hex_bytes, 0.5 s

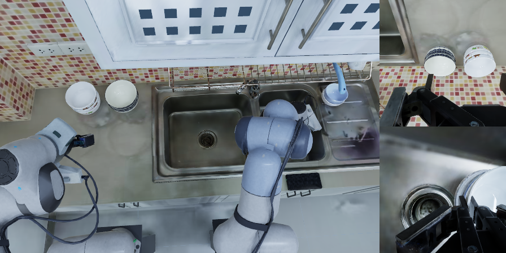R 548 1303 434, 31 95 -6, 24 -14 -96, 9. L -371 815 271, 0 88 48, -100 3 -4, 88. Camera 1210, 0 93 35, 100 0 0

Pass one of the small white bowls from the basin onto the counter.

7F185B48287E7EB925FEF800800800800800800000
